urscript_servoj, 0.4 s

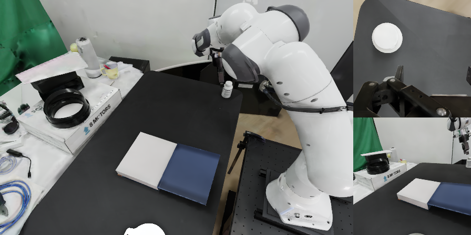R joints -14 47 -45 -94 24 116 -80, 367 -505 147, -27 6 -96, -24 96 13, 84. Camera 282 406 842, 24 -62 -75, -93 -36 0
servoj([-0.2430, 0.8215, -0.7831, -1.6435, 0.4228, 2.0269, -1.3900])
rq_move(1)

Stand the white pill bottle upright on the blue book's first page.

servoj([-0.2980, 0.9136, -0.7884, -1.5259, 0.3823, 2.0745, -1.4377])
rq_move(0)
